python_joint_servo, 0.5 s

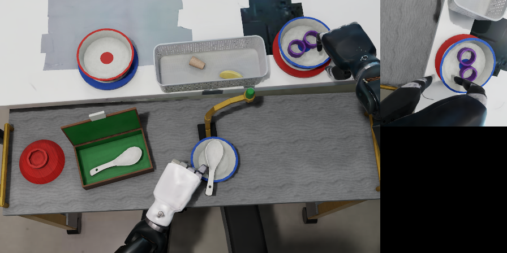R joints -48 -38 24 23 -50 -5 36, 580 -278 89, 17 7 -98, 93 33 19, 34, tips -3 89 169, -4 146 178, -13 98 123, -34 102 116, -48 104 110. L joints -14 11 -49 27 73 9 45, 373 -11 -71, 49 -42 -77, 59 -49 64, 3, tips 4 130 128, 0 162 136, 10 127 91, 27 127 89, 49 130 87. Camera 172 20 1004, 28 -1 -96, -4 -100 0
right.servo_j([-0.835, -0.672, 0.421, 0.398, -0.870, -0.085, 0.624])
right.gripper.move(0.034)
right.move_thumb(-0.003, 0.089, 0.169)
right.move_index(-0.004, 0.146, 0.178)
right.move_middle(-0.013, 0.098, 0.123)
right.move_ring(-0.034, 0.102, 0.116)
right.move_little(-0.048, 0.104, 0.110)
left.servo_j([-0.241, 0.187, -0.848, 0.473, 1.281, 0.163, 0.778])
left.gripper.move(0.003)
left.move_thumb(0.004, 0.130, 0.128)
left.move_index(0.000, 0.162, 0.136)
left.move_middle(0.010, 0.127, 0.091)
left.move_ring(0.027, 0.127, 0.089)
left.move_little(0.049, 0.130, 0.087)

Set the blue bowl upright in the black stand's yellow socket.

right.gripper.move(0.032)
left.servo_j([-0.241, 0.186, -0.846, 0.479, 1.279, 0.161, 0.789])
left.gripper.move(0.028)
left.move_thumb(0.003, 0.123, 0.132)
left.move_index(0.001, 0.172, 0.138)
